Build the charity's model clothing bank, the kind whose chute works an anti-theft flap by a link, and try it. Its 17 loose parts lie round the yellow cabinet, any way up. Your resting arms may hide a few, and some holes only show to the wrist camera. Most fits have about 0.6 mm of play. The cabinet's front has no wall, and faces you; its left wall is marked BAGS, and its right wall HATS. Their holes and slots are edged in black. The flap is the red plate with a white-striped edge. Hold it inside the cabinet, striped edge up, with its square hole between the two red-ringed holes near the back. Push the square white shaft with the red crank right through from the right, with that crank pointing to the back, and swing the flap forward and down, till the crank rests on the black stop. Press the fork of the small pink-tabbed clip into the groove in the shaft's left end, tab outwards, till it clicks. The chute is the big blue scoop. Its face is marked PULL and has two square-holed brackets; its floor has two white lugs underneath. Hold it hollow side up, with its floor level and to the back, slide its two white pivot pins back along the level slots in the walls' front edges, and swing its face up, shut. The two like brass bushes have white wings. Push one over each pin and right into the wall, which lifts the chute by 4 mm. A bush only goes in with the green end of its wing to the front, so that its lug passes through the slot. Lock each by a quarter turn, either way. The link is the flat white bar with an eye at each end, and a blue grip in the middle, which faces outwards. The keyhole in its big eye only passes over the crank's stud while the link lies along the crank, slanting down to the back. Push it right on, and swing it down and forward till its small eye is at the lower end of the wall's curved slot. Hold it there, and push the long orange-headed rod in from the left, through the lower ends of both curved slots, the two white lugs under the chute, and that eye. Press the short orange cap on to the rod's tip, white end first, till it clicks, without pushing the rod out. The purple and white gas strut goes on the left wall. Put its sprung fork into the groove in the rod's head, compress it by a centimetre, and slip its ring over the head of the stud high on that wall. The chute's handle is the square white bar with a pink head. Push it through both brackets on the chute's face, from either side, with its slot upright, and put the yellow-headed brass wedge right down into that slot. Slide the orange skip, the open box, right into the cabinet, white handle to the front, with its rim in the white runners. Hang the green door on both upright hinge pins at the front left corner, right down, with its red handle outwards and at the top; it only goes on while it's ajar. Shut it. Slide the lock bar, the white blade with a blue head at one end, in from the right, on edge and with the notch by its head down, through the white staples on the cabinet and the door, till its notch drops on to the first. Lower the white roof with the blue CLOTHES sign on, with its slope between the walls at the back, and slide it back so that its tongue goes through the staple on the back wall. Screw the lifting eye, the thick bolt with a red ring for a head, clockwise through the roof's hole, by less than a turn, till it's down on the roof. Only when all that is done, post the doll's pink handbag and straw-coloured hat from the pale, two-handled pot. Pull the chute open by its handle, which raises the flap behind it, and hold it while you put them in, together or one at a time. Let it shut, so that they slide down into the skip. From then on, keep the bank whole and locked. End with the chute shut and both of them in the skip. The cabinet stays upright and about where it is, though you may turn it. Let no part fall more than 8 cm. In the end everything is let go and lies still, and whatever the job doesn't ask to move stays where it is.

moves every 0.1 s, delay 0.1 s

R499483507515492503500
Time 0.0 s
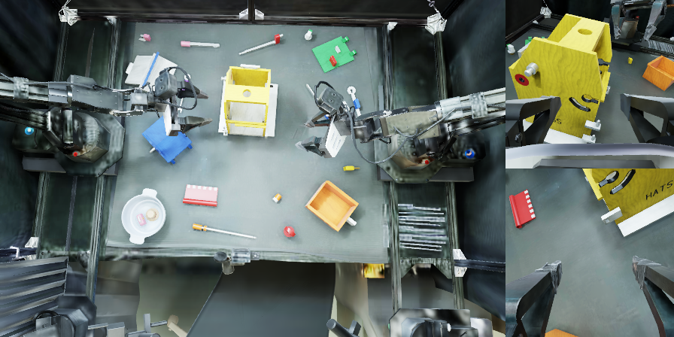C580 R529727314425565509540535585063 L473722330592539510483515597063

R498465514530483506500
R497450519541480508500
R496441520543481510500
R498435521545484509500
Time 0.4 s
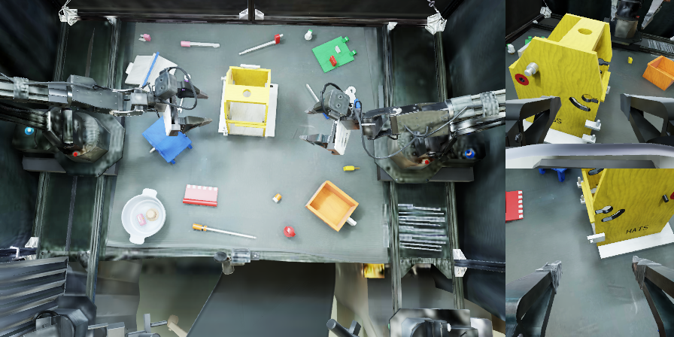C580 R530716319419557517521502598063 L473722330592539510483515597063

R501433522546486509500
R500453514530492507500
R498474506512497504500
R497488500503499502500
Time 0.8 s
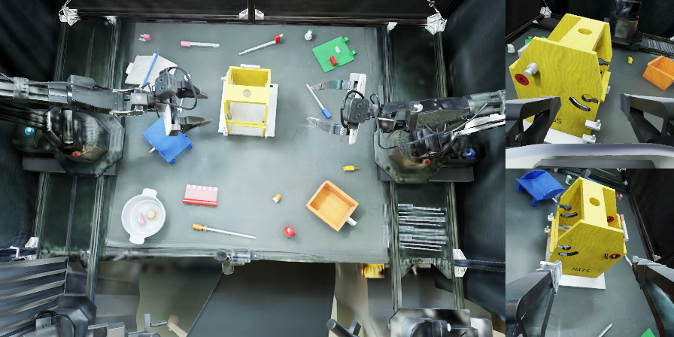C580 R531699326412540526508459591063 L473722330592539510483515597063

R497490499
R497492499
R497493499
R497492499
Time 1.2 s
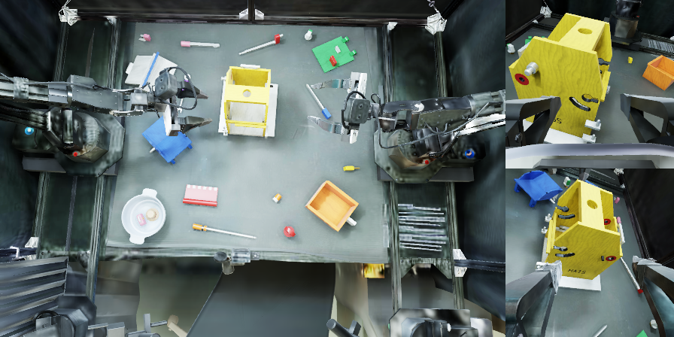C580 R531699326412539527508457590063 L473722330592539510483515597063

R497492498
R497493499
R496493498
R497493498
R496492498
R496493498
R496493499
R497493498
R497493498
R497493498
R496492499
R496492499
R496493498
R497493498
R497494498
R496493499
R496493499
R496493498
R490495508497505496500
R483496517495510490500
R466501525487515481500
R454506528480517475500
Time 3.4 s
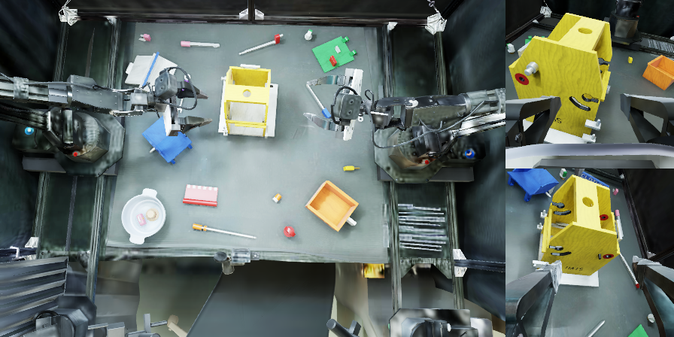C580 R527698329418548531509458590063 L473722330592539510483515597063

R446512520474513474500
R444514512471508477500
R444513503470502483500
R445509499471498488500
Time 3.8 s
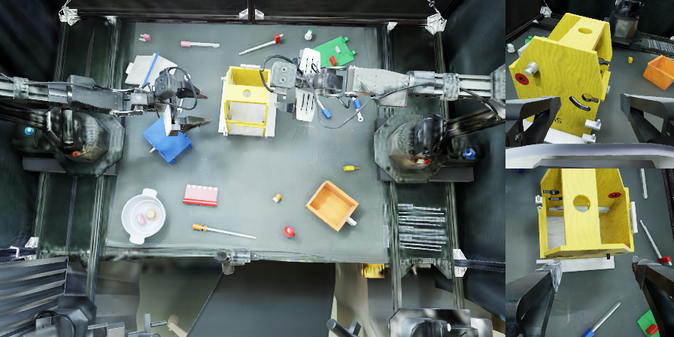C580 R510705336443579522510480597063 L473722330592539510483515597063

R460507498481498494500
R475505498490500499500
R484504498497500502500
R487503500499500503500
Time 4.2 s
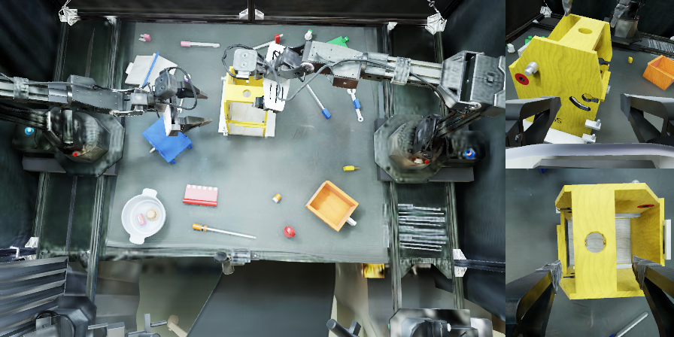C580 R499712336452587504508500600063 L473722330592539510483515597063

R486504500500500504500
R487504500500500503500
R489504500
R491503499
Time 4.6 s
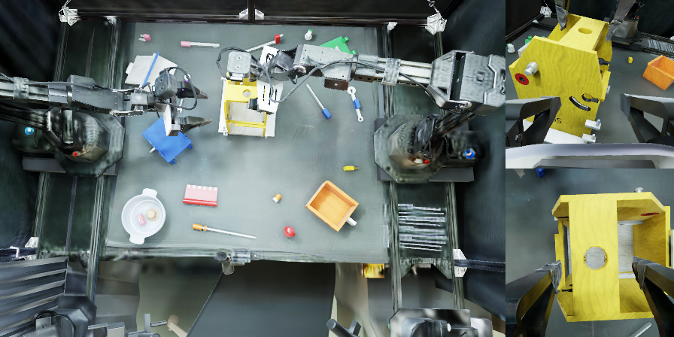C580 R495716337451587504509500600063 L473722330592539510483515597063

R493498498
R494493498500500503500
R496492498500499503500
R496493498
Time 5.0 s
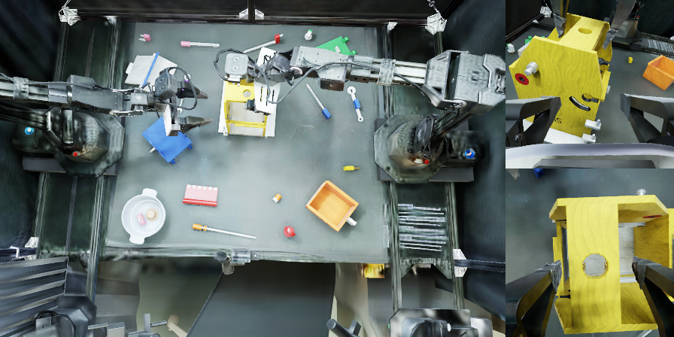C580 R494718337451587504509500600063 L473722330592539510483515597063

R497492497
R497493497
R497493498
R498493498
R498493498
R497493498
R498493497
R497493497
R498493498
R498493497
R498493498
R497493498
R498494498
R497493497
R498493497
R498493497
R497493498
R498494498
R497493498
R498493497
R498493497
R498495497499500501460
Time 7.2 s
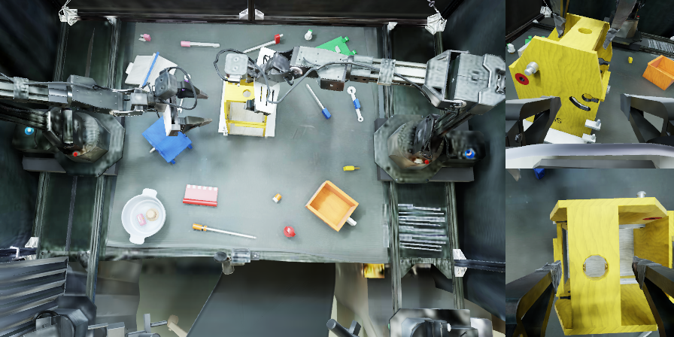C580 R494718337451587504508500600063 L473722330592539510483515597063

R498497498500500501460
R498497497500500501460
R498496499500500501460
R498496499500500501460
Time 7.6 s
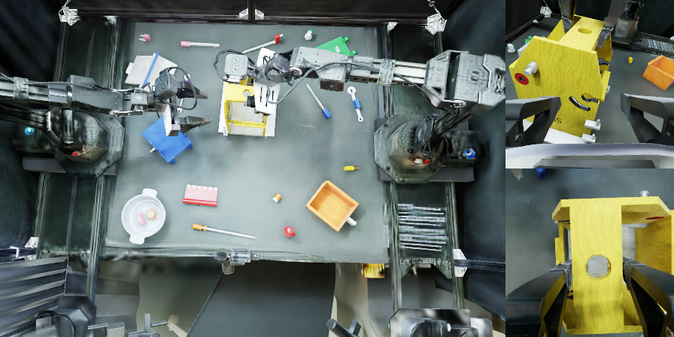C580 R494718337451587504508500600042 L473722330592539510483515597063

R498496499500500502460
R498496499
R498495499
R498496499
R498496499
R497495499
R498496499
R498495499
R498496499
R498497498
R498496499
R498497499
R498496499
R498495499
R498495499
R498496499
R498495499
R498495499
R498497499
R498495500
R498495499
R499492499500494502490
R500489498500489503490
R501490498500485503490
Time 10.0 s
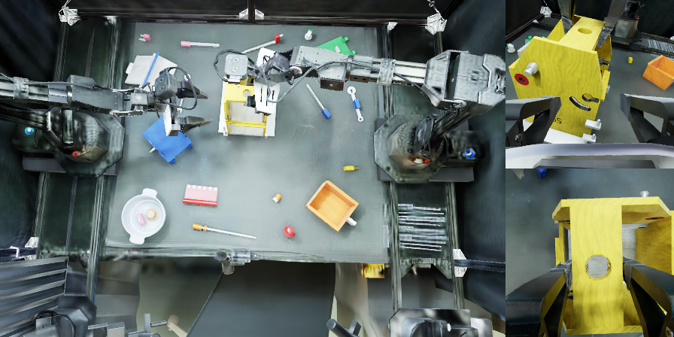C580 R494718337451587502505500600041 L473722330592539510483515597063

R502490498500485503490
R502489499500485503490
R503489499500484503490
R502489499500484503490
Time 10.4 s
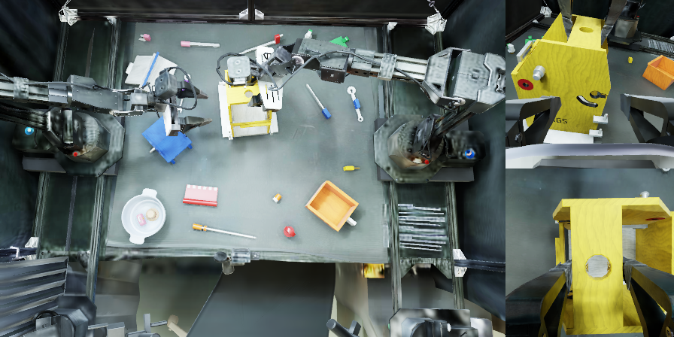C580 R495718336451587493486500599042 L473722330592539510483515597063

R502490500500484503490
R501490501500485503490
R500489502500485503490
R501490501500484502490
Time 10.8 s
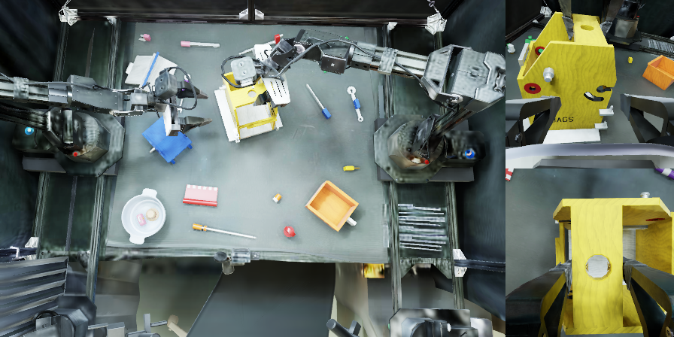C580 R497718336453587483467500594042 L473722330592539510483515597063

R500490501500484503490
R501489501500484503490
R500489501500484503490
R499490501500490503490
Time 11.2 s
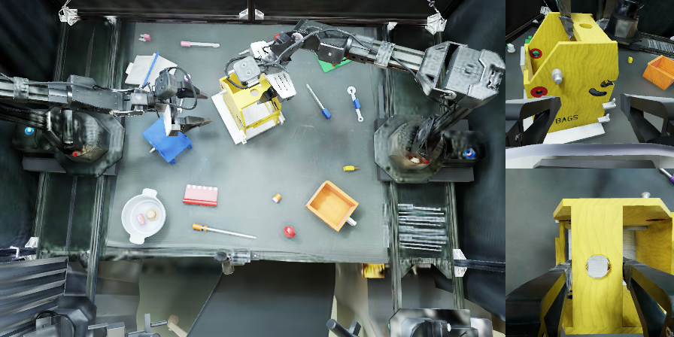C580 R499718337457587475450500586042 L473722330592539510483515597063

R497490500500495503490
R496490499
R496490499
R496490499
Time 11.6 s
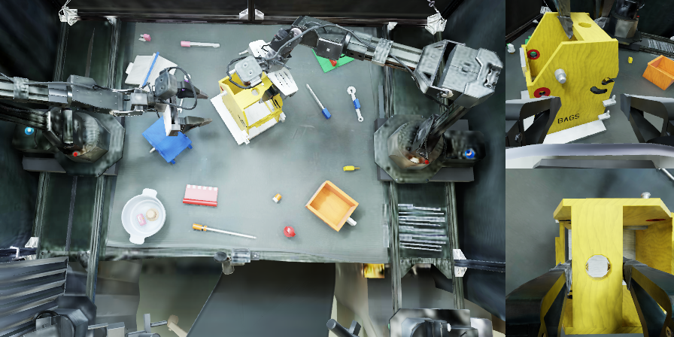C580 R499718337459587472445500583042 L473722330592539510483515597063

R496490499
R496490499
R495490499
R495490498
R496490499
R496490498
R496490499
R496490499
R496490498
R496490499
R496490498
R496490499
R496490498
R496490498
R496490499
R496490499
R496490499
R496490499
R496490499
R495489499500499503490
R497493498500499502522
R498496497499500501522
R498495498499500501519
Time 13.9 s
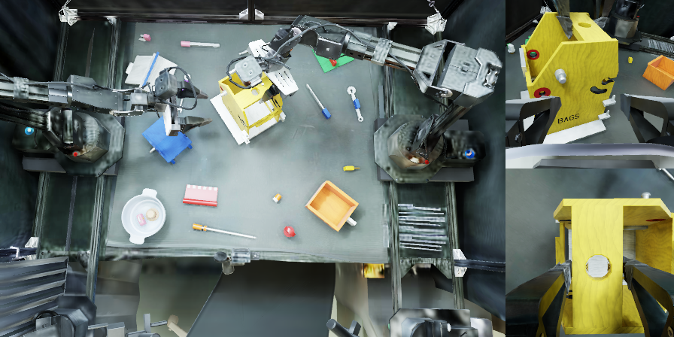C580 R499718337459587472444500583051 L473722330592539510483515597063

R498495498
R498494498
R497494498
R498495498
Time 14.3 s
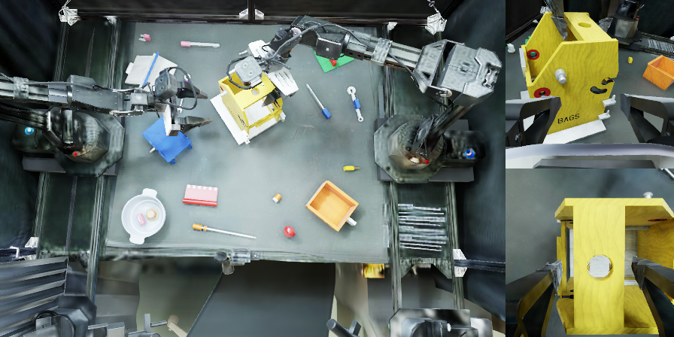C580 R500718337459587471444501583062 L473722330592539510483515597063

R498494498
R498496499
R498496500
R498495499
R498496499
R498496499
R498496499
R498496499
R498496499
R499497499
R499497499
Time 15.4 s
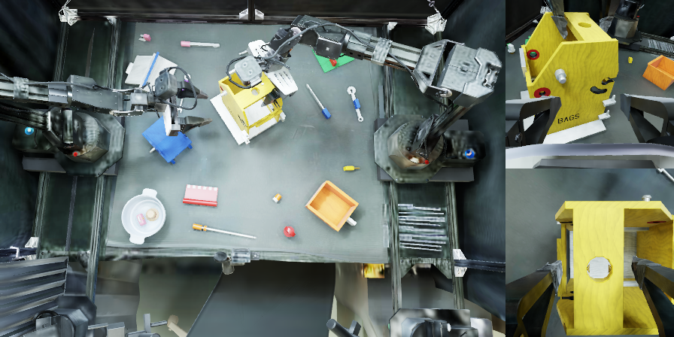C580 R499718337459586471444501583062 L473722330592539510483515597063

R499497499
R499497499
R499498499
R499498499
R500498499
hold
R500498499
hold
R500498499
R500498499
hold
R504489502
R509479506
R513472510
R514471513
R511480511
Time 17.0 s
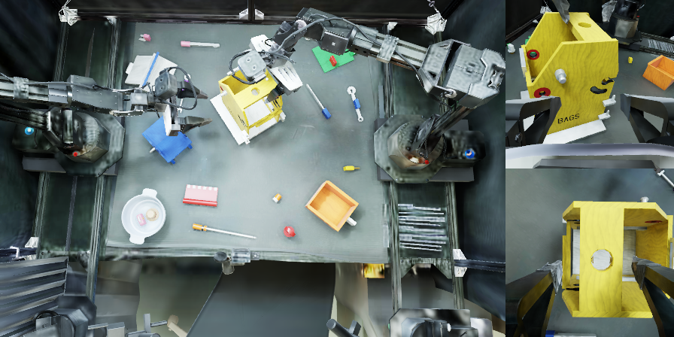C580 R501711337459586470442501582062 L473722330592539510483515597063

R506489507
R503496504
R502498504
R502498504
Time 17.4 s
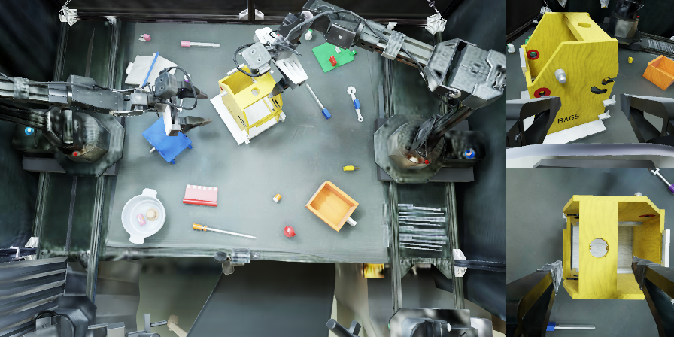C580 R503708339459586470443501582062 L473722330592539510483515597063

R501497504
R501499503
R501499502
R501499502
R501499501
hold
hold
R501500502
hold
R501500502
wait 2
R496491492498504499500
R491482483496508498500
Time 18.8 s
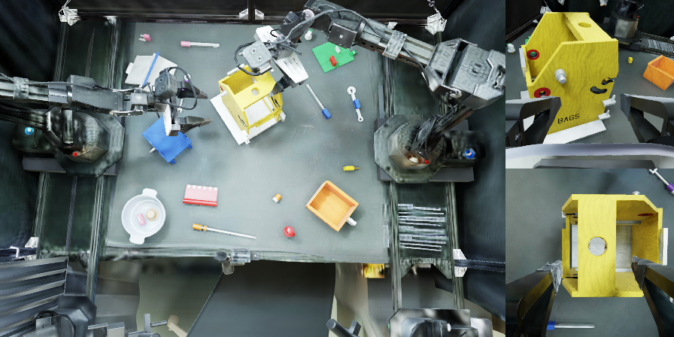C580 R503707339458586471444501583062 L473722330592539510483515597063

R486486471496509497500
R481492461496508497500
R479498457496508497500
R485501472498505499500
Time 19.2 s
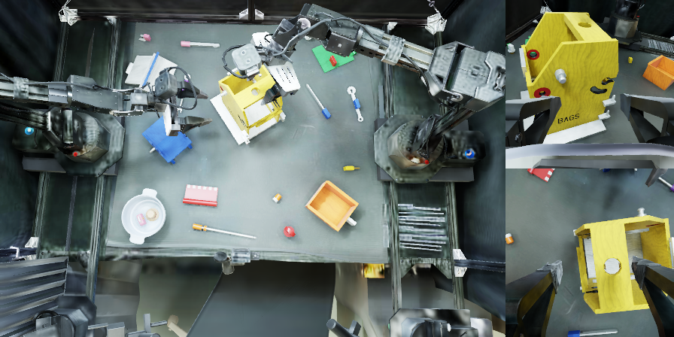C580 R499702330457586472456508590062 L473722330592539510483515597063

R485509473498505498500
R483514471497506497500
R481518463497507497500
R486514471498503498500
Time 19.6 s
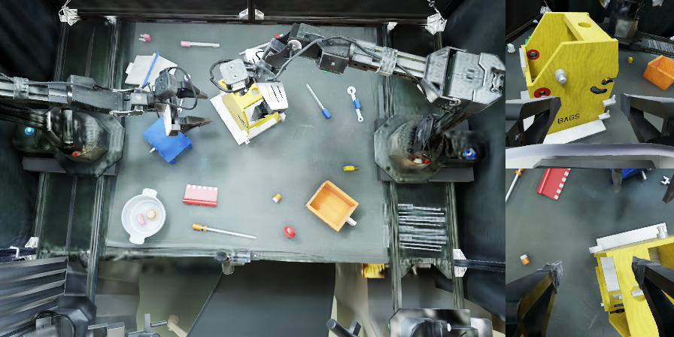C580 R493703321456586472465512593062 L473722330592539510483515597063

R487517473498503498500
R485522473498505497500
R482526466497506497500
R488520472498503498500
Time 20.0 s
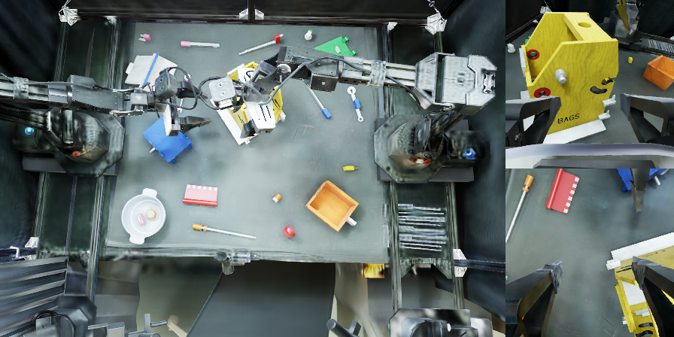C580 R488708312456585472472516595062 L473722330592539510483515597063

R489523474498503498500
R488527475498505497500
R487534469498506496500
R492527474499503497500
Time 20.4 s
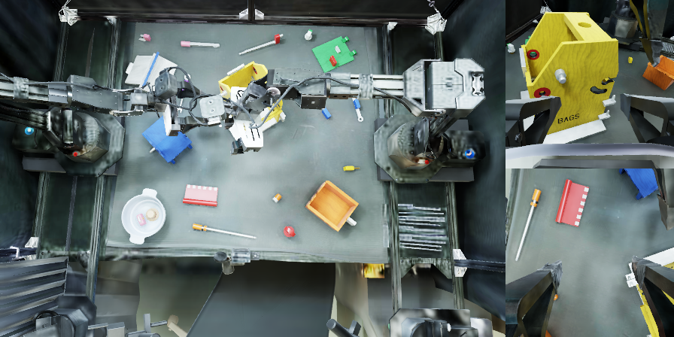C580 R483713303455585473479520596062 L473722330592539510483515597063

R493529476499503497500
R492535477498504496500
R491540472498505496500
R495531478499503497500
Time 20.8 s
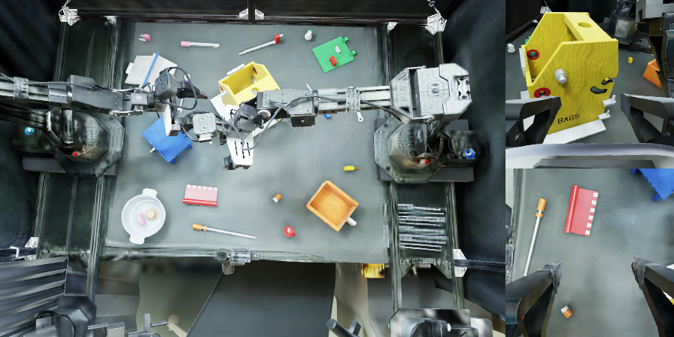C580 R479721296455585473486524596062 L473722330592539510483515597063

R496531479499503497500
R496533481498504497500
R496535481498504497500
R497531483499502497500
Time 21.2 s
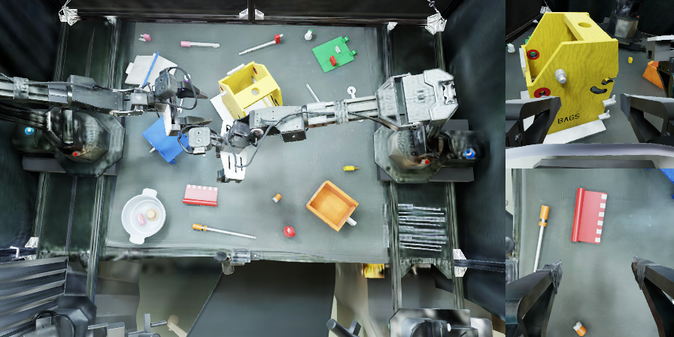C580 R475730290454585473493527596062 L473722330592539510483515597063

R499524485499501497500
R500521489500501498500
R500518490500501498500
R500517492
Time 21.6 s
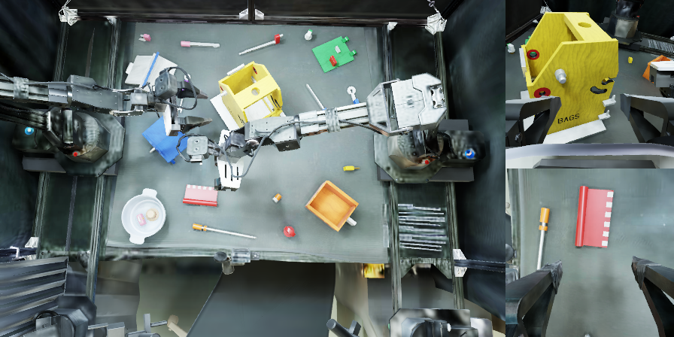C580 R474736286455585473497529596062 L473722330592539510483515597063

R501516493500501499500
R501514493
R502515492500500499500
R503515492500500498500
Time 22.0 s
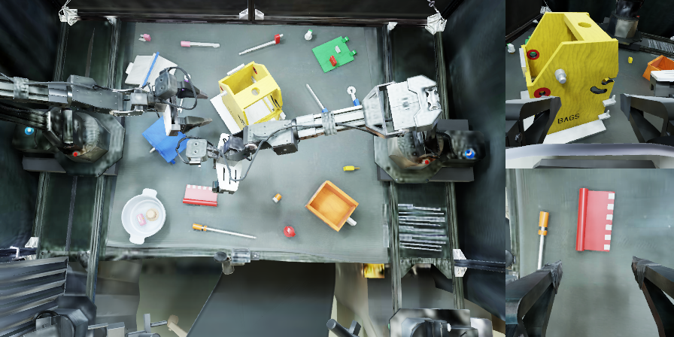C580 R473739285454585473499530596062 L473722330592539510483515597063

R504515493
R505511495
R504509495
R504508495
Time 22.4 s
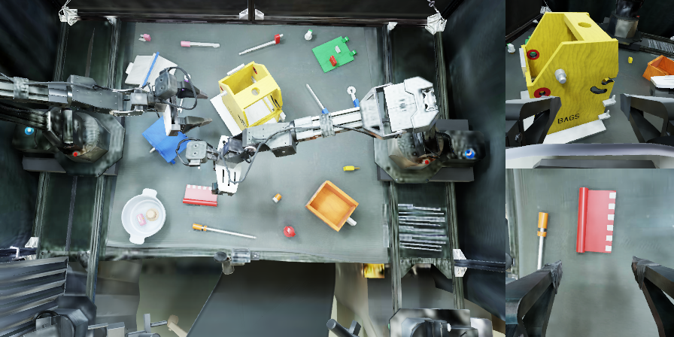C580 R472741284454585473500530595062 L473722330592539510483515597063

R505509495
R504507495
R505507495
R505508495
R505508495
R505508495
R505507495
R504507496
R504507495
R505508495
R504507495
R504507496
R504507498
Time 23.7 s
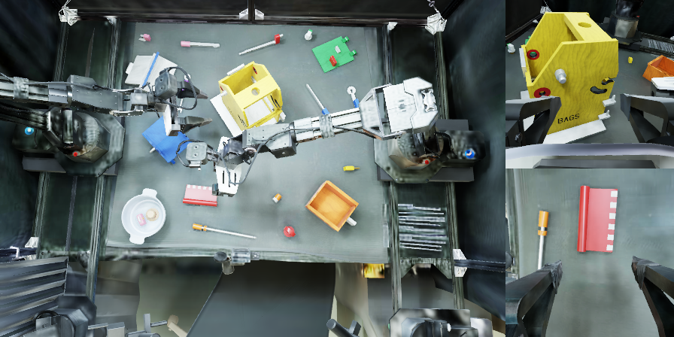C580 R472742284455585473500530595062 L473722330592539510483515597063

R504506498
R504505497
R504506498
R504506498
R503505498
R503506498
R504506498
R503505498
R503505498
R500512492504500494500
R497519487508500490500
R493529483518502485500
R491537481525505483500
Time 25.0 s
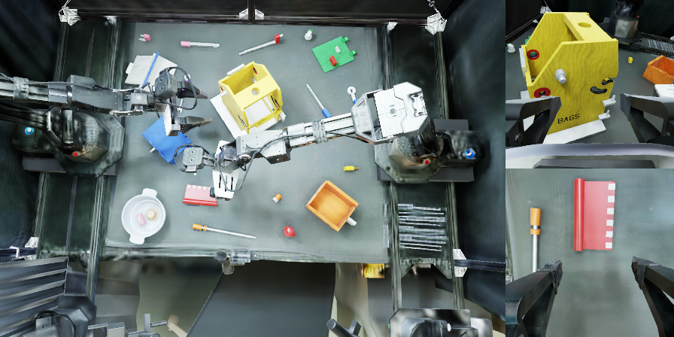C580 R472747282462590479505524597062 L473722330592539510483515597063

R493533487520502488500
R494520493511499496500
R492513501504499500500
R491512505
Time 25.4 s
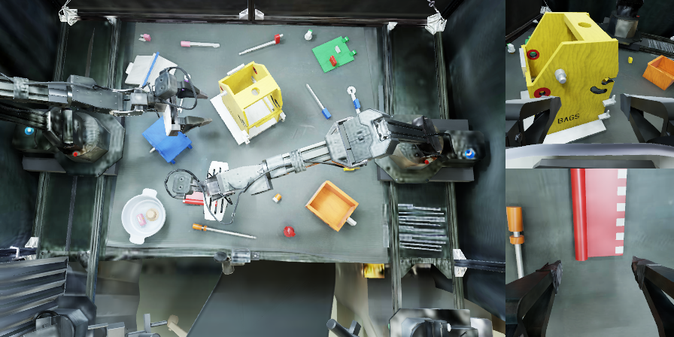C580 R470757277475597497510505599062 L473722330592539510483515597063

R491510504
R492507505
R494503504
R495501504
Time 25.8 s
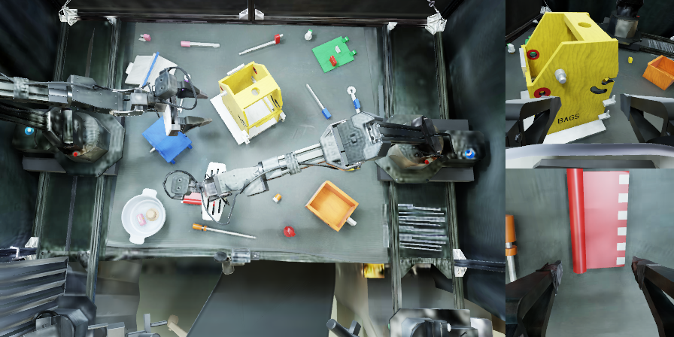C580 R469761277475597498510505599062 L473722330592539510483515597063

R496498503
R497498503
R496497503
R497498504
R497498504
R497498504
R497498504
R498498504
R498498504
R497498504
R497498504
R497498503
R497498504
R498498504
R497498504
R497499504
R497498504
R497497503
R497498504
R498498504
R498498504
R498498503
R497498504
R498500505
R498503506
R499506507
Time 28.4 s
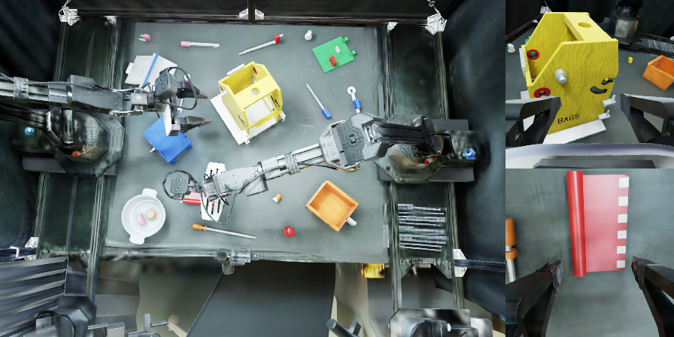C580 R468762277474597498510505599062 L473722330592539510483515597063

R500508507
R502510506
R502510505
R501508505
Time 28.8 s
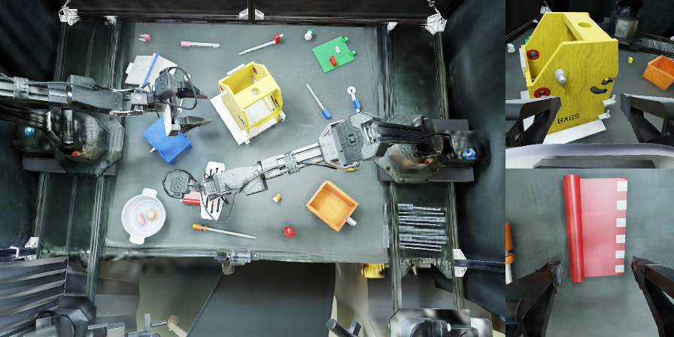C580 R467763278473596497510505599062 L473722330592539510483515597063

R501507505
R502507505
R502507505
R502506505
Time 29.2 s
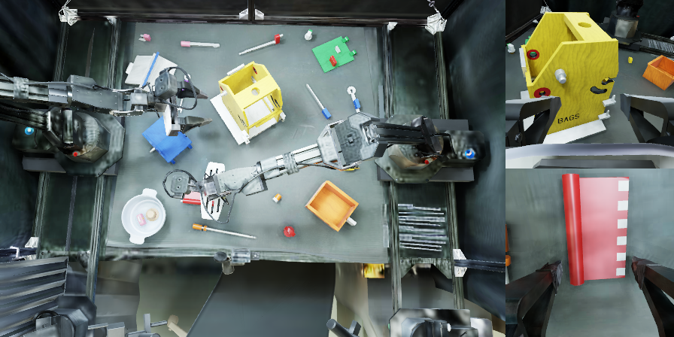C580 R467765278473596497510505599062 L473722330592539510483515597063

R502506505
R502506505
R502507505
R502506505
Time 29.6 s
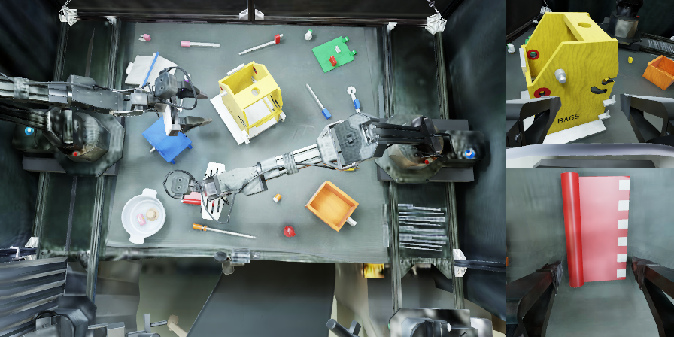C580 R467766278473596497510505599062 L473722330592539510483515597063

R502505505
R502503505
R501504505
R502504505
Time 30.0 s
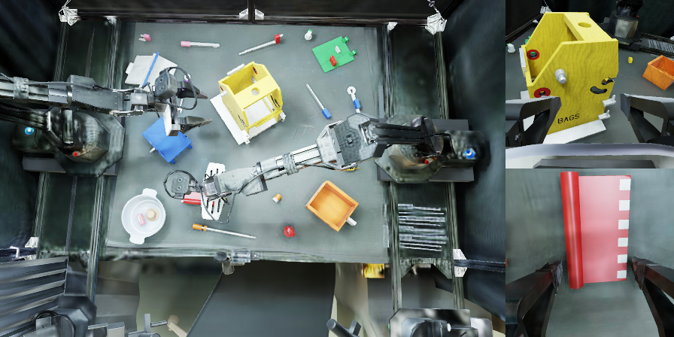C580 R467766278473596498510505599062 L473722330592539510483515597063

R502503503
R501501502
R501501502
R501502503
R501501503
R501501502
R501501503
R501501502
R501501502
R501501502
R501501502
R501501503
R501501502
R501501503
R501501502
R501501503
R501501502
R501501502
R501501502
R501501503
R500500502500500500460
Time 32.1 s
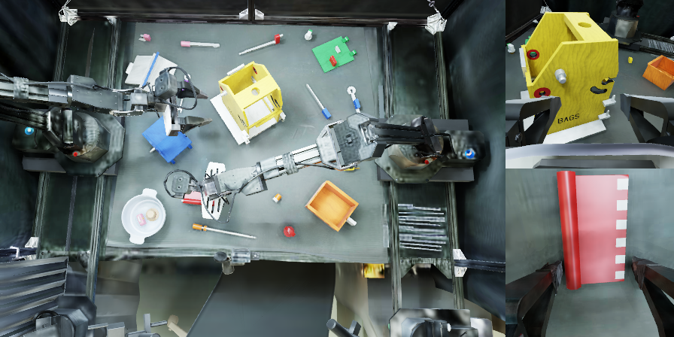C580 R467767278474596498510505599062 L473722330592539510483515597063

R499499503500500500460
R499499503500500500460
R499499502501500500460
R499499503500500500460
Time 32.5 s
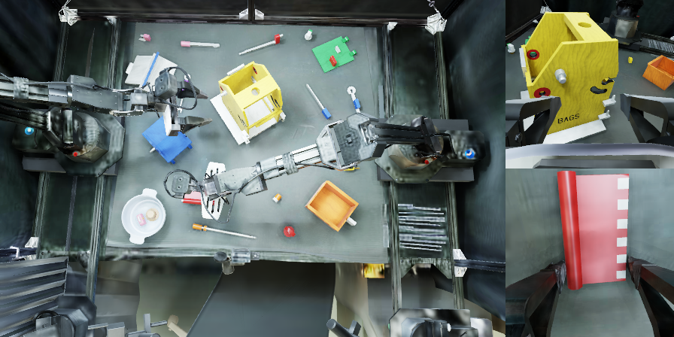C580 R467767278474596498510505599056 L473722330592539510483515597063

R499500503
R499499502
R499499502
R499500502
R499499502
R499499502
R499500502
R499500503
R499499503
R499500502
R499499502
R499499502
R499500502
R499500502
R499499502
R499499502
R499499503
R499499502
R499499502
R499499502
R499499502
R499499502
R498499502
R499499501
R499494501
R500489499
R500479499 L501497497507505495465
R500471499 L501493494514511491465
R504462496503495501490 L502492486524519485478
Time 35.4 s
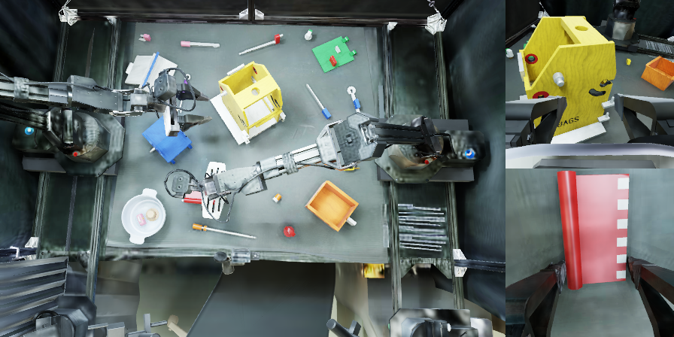C580 R469766279476597499510504599056 L473721330593535508487511599041

R508456492505491502490 L502492480532524481495
R522454485511483502490 L503497470535527479500
R537454476515476501490 L503499466535528478500
R549457473519471499490 L503503461534529478500
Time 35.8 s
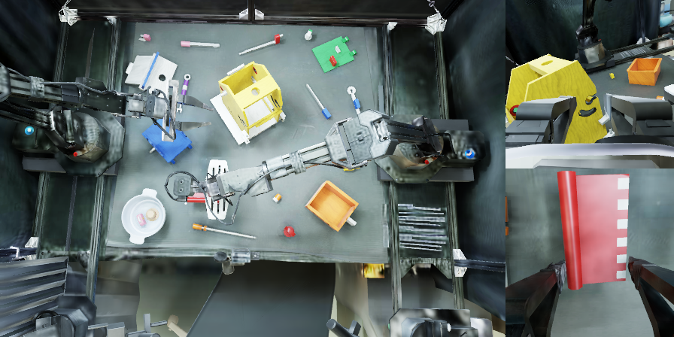C580 R474755278477597505498495600056 L475718322598513489515472595028

R553459475520470498490 L501507459533529479500
R545465484518475499490 L502510457532530479500
R537471492515480500490 L503511456532530479500
R522482497509488501490 L502515457532530479500
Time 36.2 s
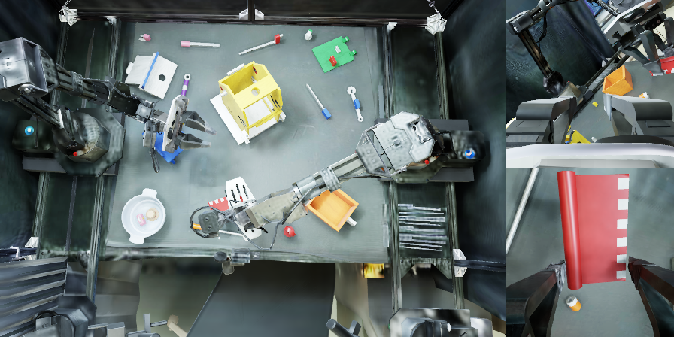C580 R490744271476595518466474590056 L476721307589500455532430563028

R510488499504495501490 L501517458532530479500
R504494499 L501521460533531479500
R502494499 L500523461533531479500
R502494499 L498525464534532479500
